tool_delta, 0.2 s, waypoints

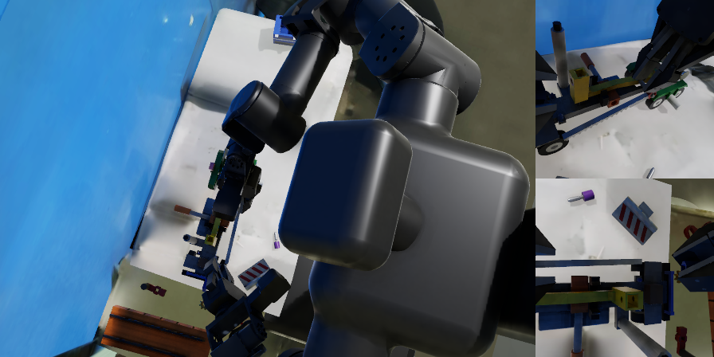R -69 1055 148, -11 90 -41, -96 1 27, 20. L -108 1021 5, -29 71 64, 60 66 -46, 23. Camera 1150, 0 98 19, 100 0 0

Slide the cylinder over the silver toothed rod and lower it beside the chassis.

R491497505502499496501 L500500500500500500477
